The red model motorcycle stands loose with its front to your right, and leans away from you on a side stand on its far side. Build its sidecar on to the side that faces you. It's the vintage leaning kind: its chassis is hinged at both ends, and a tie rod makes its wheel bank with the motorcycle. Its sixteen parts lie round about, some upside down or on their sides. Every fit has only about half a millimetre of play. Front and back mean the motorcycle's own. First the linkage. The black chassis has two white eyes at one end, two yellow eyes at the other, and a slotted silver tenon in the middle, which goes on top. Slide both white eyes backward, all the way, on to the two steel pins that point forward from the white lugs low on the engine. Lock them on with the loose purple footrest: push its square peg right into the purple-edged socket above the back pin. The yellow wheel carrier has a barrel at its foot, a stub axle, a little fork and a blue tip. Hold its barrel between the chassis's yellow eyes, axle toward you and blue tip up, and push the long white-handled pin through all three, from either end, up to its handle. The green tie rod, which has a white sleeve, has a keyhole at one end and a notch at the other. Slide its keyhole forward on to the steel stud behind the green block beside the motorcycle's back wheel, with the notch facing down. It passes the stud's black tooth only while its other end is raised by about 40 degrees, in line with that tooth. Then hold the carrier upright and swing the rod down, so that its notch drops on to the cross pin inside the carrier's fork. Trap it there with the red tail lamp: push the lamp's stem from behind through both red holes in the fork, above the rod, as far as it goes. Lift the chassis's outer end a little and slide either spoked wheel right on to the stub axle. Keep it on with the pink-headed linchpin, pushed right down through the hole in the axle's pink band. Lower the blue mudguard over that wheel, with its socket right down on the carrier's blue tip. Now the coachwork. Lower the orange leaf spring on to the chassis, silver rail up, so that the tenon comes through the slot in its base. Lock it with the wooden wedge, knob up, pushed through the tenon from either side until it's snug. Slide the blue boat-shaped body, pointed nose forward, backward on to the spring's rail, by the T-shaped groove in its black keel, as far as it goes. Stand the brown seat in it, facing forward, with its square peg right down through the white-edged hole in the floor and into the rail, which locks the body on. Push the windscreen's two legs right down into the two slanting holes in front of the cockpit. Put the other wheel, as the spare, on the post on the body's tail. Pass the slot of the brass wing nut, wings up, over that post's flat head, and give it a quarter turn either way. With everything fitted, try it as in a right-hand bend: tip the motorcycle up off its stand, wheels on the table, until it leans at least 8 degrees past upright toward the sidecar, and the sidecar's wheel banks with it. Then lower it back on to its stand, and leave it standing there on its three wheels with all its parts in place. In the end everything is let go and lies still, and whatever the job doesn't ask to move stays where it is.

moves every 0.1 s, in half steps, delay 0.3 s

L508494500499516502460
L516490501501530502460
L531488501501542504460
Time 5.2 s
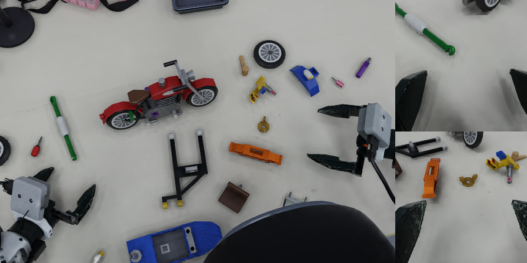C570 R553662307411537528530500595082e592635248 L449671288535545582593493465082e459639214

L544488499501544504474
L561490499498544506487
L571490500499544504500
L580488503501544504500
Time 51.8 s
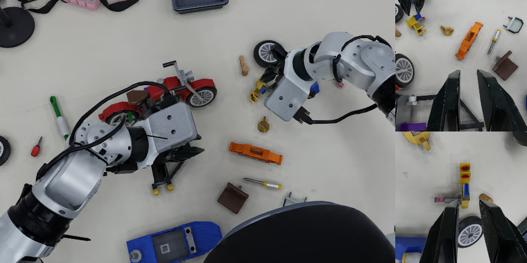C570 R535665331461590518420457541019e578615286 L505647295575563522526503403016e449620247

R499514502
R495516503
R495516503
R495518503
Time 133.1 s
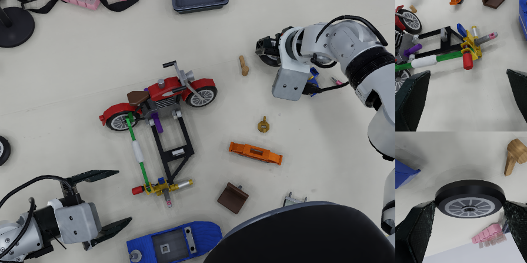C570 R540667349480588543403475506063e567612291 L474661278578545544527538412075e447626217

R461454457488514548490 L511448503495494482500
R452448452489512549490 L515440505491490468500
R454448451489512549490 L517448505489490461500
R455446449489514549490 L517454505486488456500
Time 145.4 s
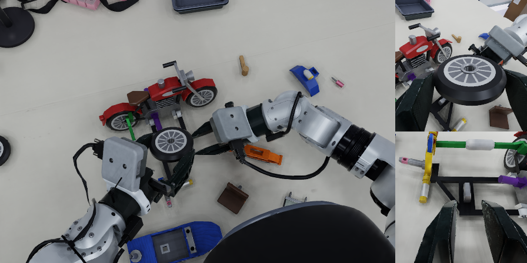C570 R501664300416550479468485593024e574633278 L496638293549534580587477456063e444618221

R496492507 L486518504498496520490
R498492508 L488514505499496516490
R498494506 L488512507500496515490
R499496504 L488512507500498515490
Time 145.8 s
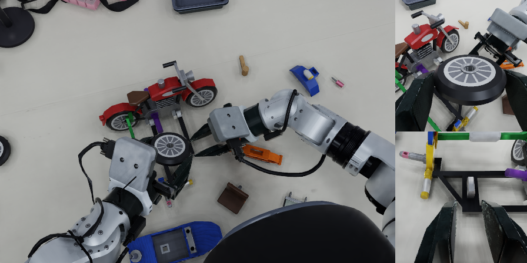C570 R501666300417551477466488593024e573633279 L495642293544544578589488456064e444617224

R499496504 L488514507500498515490
L486514506500496515490
L487506509501496511490
L487502509502496507490
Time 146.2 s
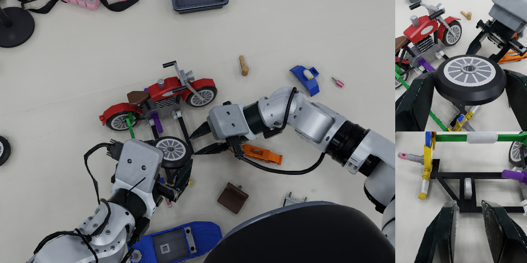C570 R501666301417551477466488593024e572633279 L494645292541548577590494456064e444618225

L489496509503496505490
L489496509503496503490
L489494509
L491494510
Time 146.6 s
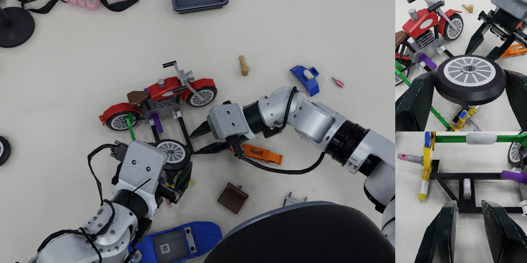C570 R501665301417551477467488593024e572633279 L494647292539551576590497456064e444619226

L489494509
L492496506
L497496503
hold
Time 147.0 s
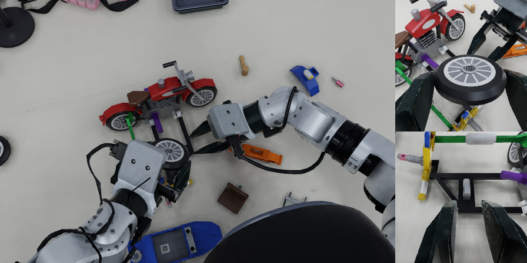C570 R501665301417551477467488593024e572633279 L493647293538551577590498457064e444619226

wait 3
R489506495
R481510492
R485512495
R490516497
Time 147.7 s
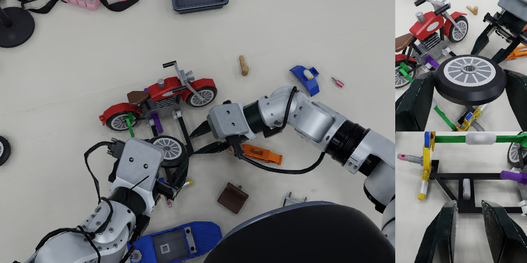C570 R501665301417550477467488593024e572633279 L493646293537551578590499457064e444618226

R490516497
R487514494
R487514494
R487514494
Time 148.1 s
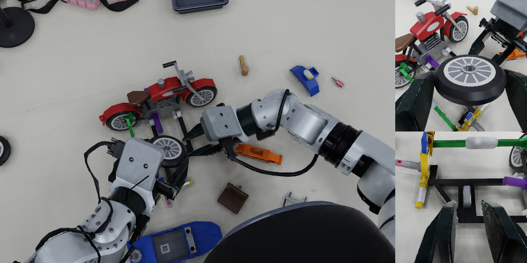C570 R498666300416549476467489594024e570634279 L493646293537550578590499457064e444618226

R489514497
R493512496
R499508498
R501504498
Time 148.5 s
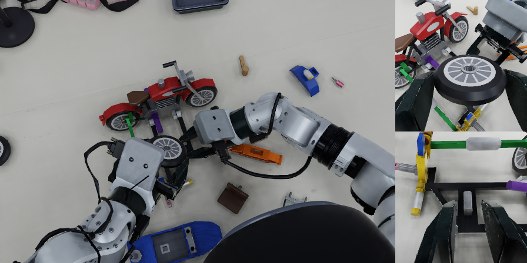C570 R495668299416549477467489594024e568635279 L493646293537550578590499457064e444618226

R501504498
R501504498
R501504498
R501504498
hold
R501502498500500500476
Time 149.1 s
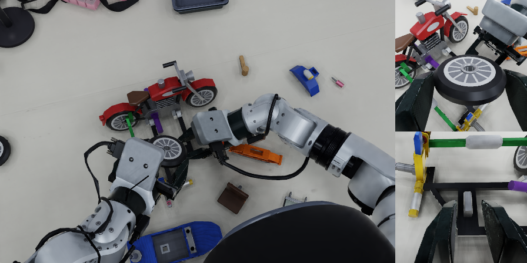C570 R495669299417550477467489594024e567635280 L493646293537550578590499457064e444618226

R500500500500500500476
R500500500500500500489
R500500500500500500493
R500500500500500500492
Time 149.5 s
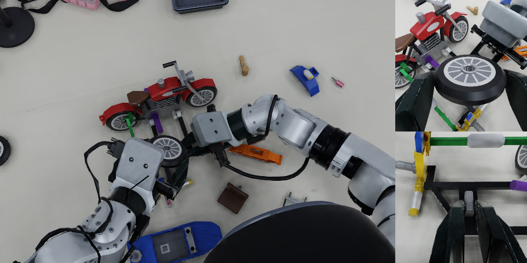C570 R495669299417550477467488593009e567635280 L493646293537550578590499457064e444618226

R500500500500500500492
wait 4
R500494500490500497492
R500488500481500494492
R500490500483502495492
R500494500488502498492
hold
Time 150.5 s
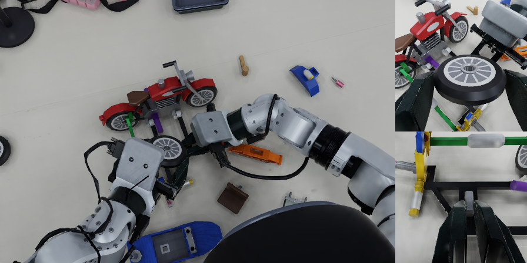C570 R495669299418551475466490594008e567635280 L493646293537550578590499457064e444618226

hold
hold
hold
hold
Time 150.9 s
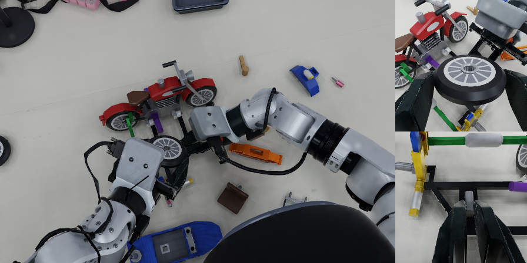C570 R495668299418551473466495594008e566634281 L493646293537550578590499457064e444618226

hold
hold
hold
hold
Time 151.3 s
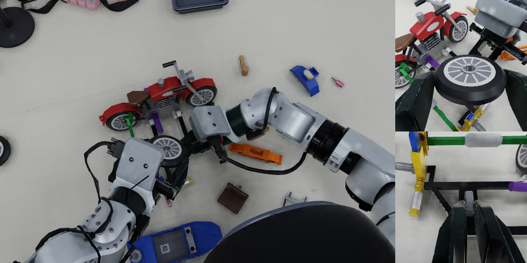C570 R495668299418550473467496594008e566634281 L493646293537550578590499457064e444618226

L499484496503508505490
L501466490507518511490
L504466487510528516490
L507476485511534518490
L503484489513538520490
L503486490515538521490
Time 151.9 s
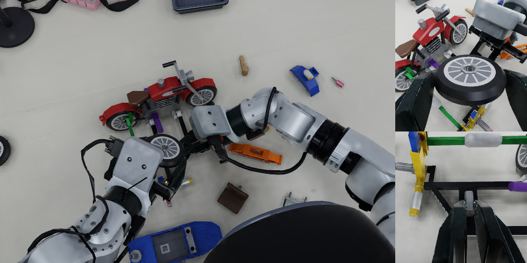C570 R495667299418550473467497594008e566634281 L492643292540550577588504452064e443615226

L501488490515538521490
L500490487515536521490
L500492487515536521490
L500492485515536521490
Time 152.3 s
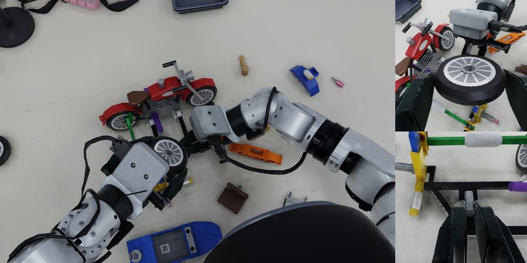C570 R495667299418550473467497594008e566634281 L494640290551551569573517434064e442609223

L500494485513536520490
L498496485513536520490
L501500484513538520490
L499502483515538521490
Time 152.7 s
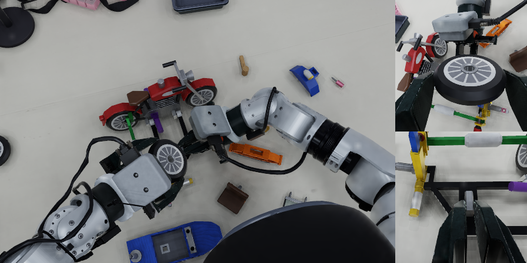C570 R495667299418550473467497594008e566634281 L494639287560552561554530421063e442606222

L497504482513538520490
L498506480513536520490
L498508480512536522490
L498508480512536522490
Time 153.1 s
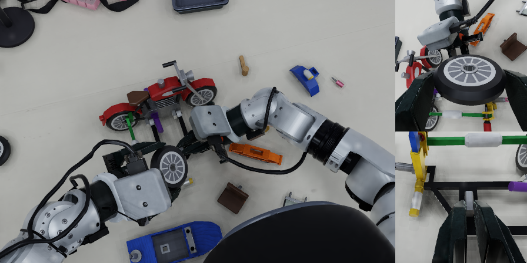C570 R495667299418550473467497594008e566634281 L495638284567555550530542414063e442604221

L498510480512536522490
L498514480513536520490
L499516483513538520490
L499516483511538520490
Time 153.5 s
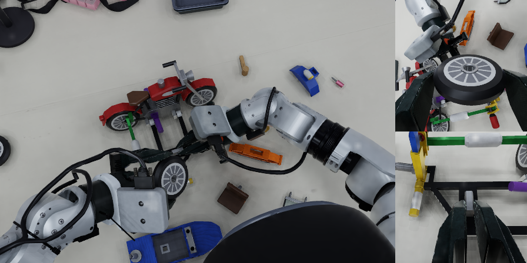C570 R495667299418550473467497594008e566634281 L495639280569560539504551414063e442605221

L497520482510536522490
L496522480510536522490
L497524482510536522490
L496526484511536520490
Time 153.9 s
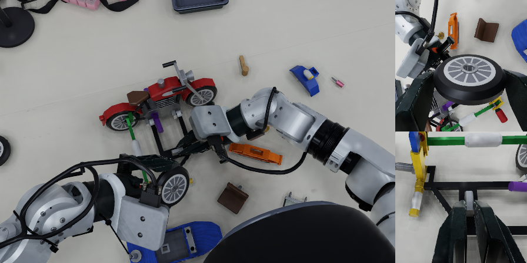C570 R495667299418550473467497594008e566634281 L495641277569566529478557421063e442607223

L496530484511536520490
L494532484510536522490
L496532486512538522490
L495534488510536522490
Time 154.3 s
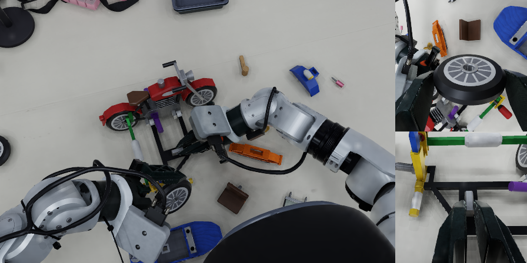C570 R495667299418550473467497594008e566634281 L495644275566573519454559433063e442610227

L495540488510536522490
L493544488510536522490
L492554491506524514490
L493556494502512507490
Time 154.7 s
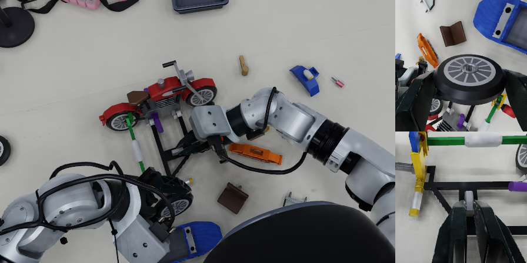C570 R495667299418550473467497594008e566634281 L495649273559580510433556451063e443614230

L495552496
L497544497
L496532499
L498528499
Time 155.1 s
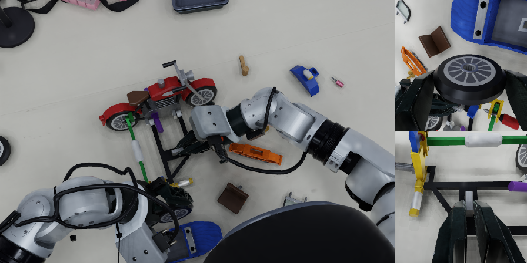C570 R495667299418550473467497594008e566634281 L495658272554584506423552463063e444619233

L499522498
L501522498
L499520498
L501520498
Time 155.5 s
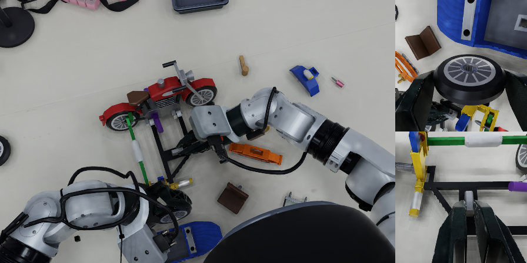C570 R495667299418550473467497594008e566634281 L494663272554584506423552463063e445622233

L499520496
L501514496
L501508496
L501504496
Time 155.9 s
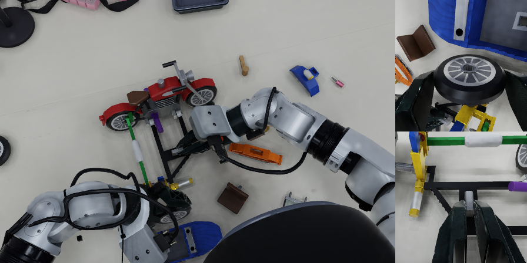C570 R495667299418550473467497594008e566634281 L494666272554584506423552463063e446623233

L502504494
L502502494
L504502495
L503502497
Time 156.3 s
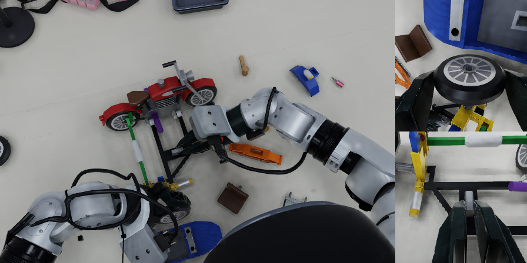C570 R495667299418550473467497594008e566634281 L494667272553584506423552463063e446624233

hold
hold
hold
hold
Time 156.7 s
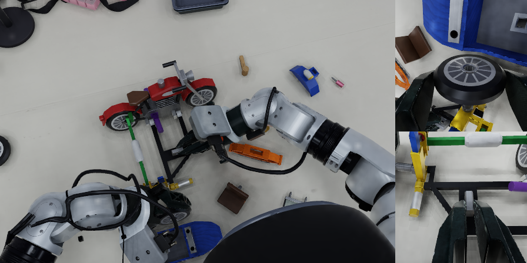C570 R495667299418550473467497594008e566634281 L494668272554584506423552463063e446624233

L499498504499500502490
L496498507
L496500507
L496500507
L498500506
L498498506
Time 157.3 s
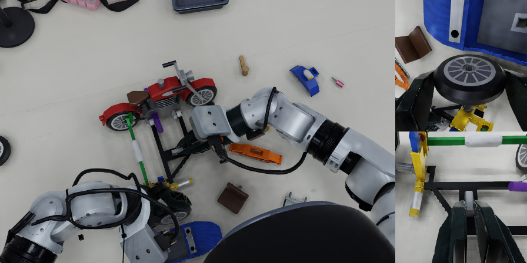C570 R495667299418550473467497594008e566634281 L494668272554584505423551462063e447624233

L498498506
L498498506
L496500505
L498500506
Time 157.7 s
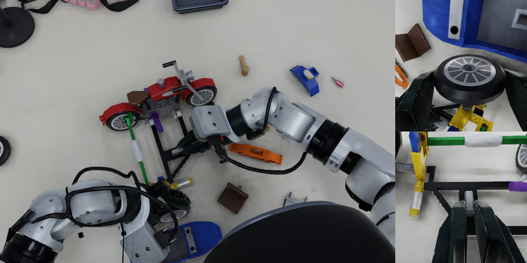C570 R495667299418550473467497594008e566634281 L494668273554584505423551462063e447624234

L498498506
L498498506
L496498507
L496498507
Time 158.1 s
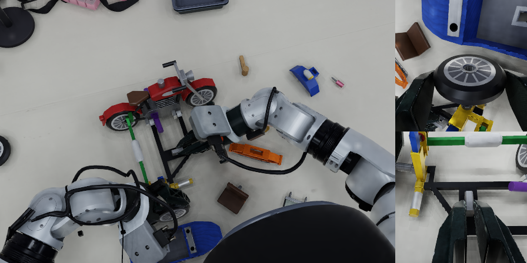C570 R495667299418550473467497594008e566634281 L493668273554584505423551462063e447624234

L498500508
L498500506
L498500506
hold
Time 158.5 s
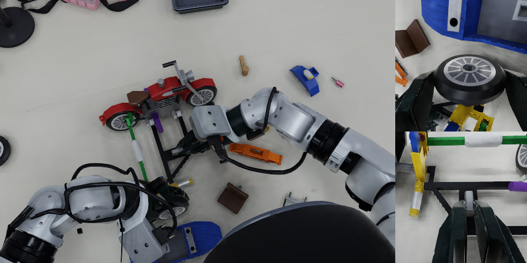C570 R495667299418550473467497594008e566634281 L493668274553584505423551462063e447624235

hold
hold
hold
hold
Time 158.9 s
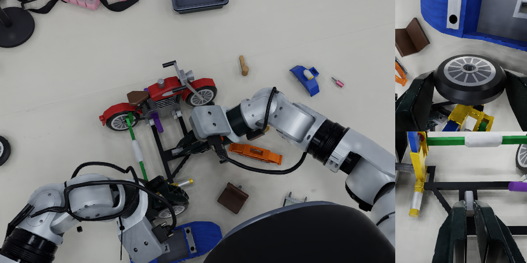C570 R495667299418550473467497594008e566634281 L493668275553584505423551462063e447624235

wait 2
L498500508
L495502515502502501490
L492504519
L491506516
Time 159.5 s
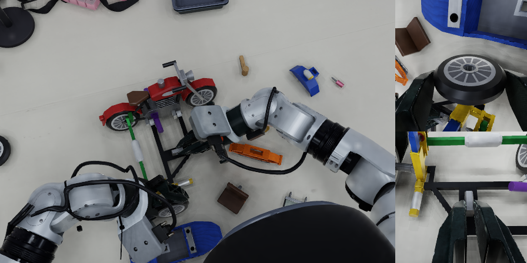C570 R495667299418550473467497594008e566634281 L493668275553584505423551463063e447624236

L492504514
L494504513502500501490
L493504515
L493502515
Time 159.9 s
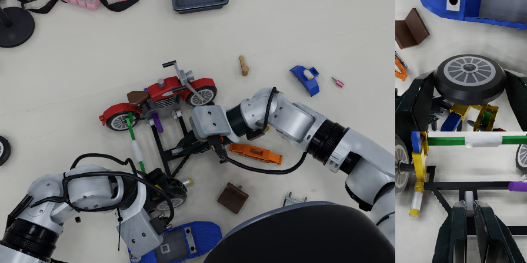C570 R495667299418550473467497594008e566634281 L492668278553584505422551464063e448624238

L495502511
L497502503
hold
hold
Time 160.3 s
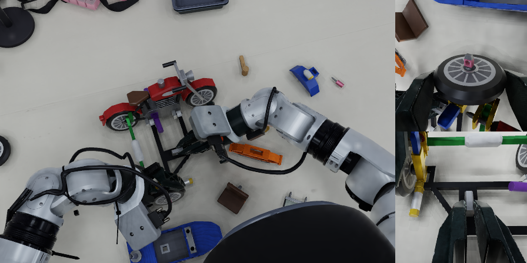C570 R495667299418550473467497594008e566634281 L491669280553584506422552464063e448625240

R500500500500500500514 L498502501502498501514
R500500500500500500511 L498502501502498501510
R500500500500500500507 L499500502500498500507
hold
